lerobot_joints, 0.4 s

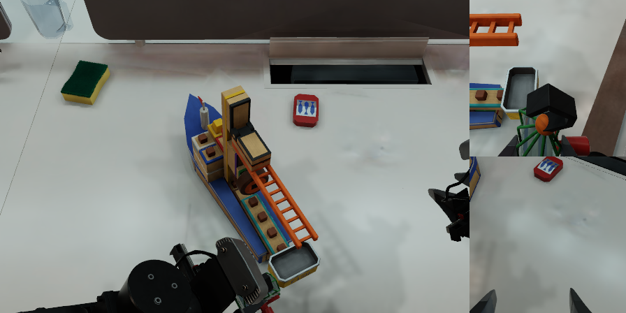R joints -20 67 53 -37 -37 -38, 323 -306 189, 65 40 -64, 53 -85 1, 51. L joints -67 68 38 0 -7 1, 171 -26 166, 42 -74 -53, -87 -49 -1, 28. Camera -3 -8 719, 57 2 -82, 3 -100 0
{"right_j1.pos": -20.4, "right_j2.pos": 66.8, "right_j3.pos": 53.2, "right_j4.pos": -36.7, "right_j5.pos": -37.5, "right_j6.pos": -38.4, "right_grip.pos": 57, "left_j1.pos": -66.6, "left_j2.pos": 68.0, "left_j3.pos": 37.9, "left_j4.pos": 0.4, "left_j5.pos": -6.8, "left_j6.pos": 0.8, "left_grip.pos": 32}

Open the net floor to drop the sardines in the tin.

{"right_j1.pos": -20.4, "right_j2.pos": 66.8, "right_j3.pos": 53.2, "right_j4.pos": -36.7, "right_j5.pos": -37.5, "right_j6.pos": -38.4, "right_grip.pos": 59, "left_j1.pos": -68.4, "left_j2.pos": 80.7, "left_j3.pos": 46.2, "left_j4.pos": 6.3, "left_j5.pos": -8.0, "left_j6.pos": 0.1, "left_grip.pos": 0}
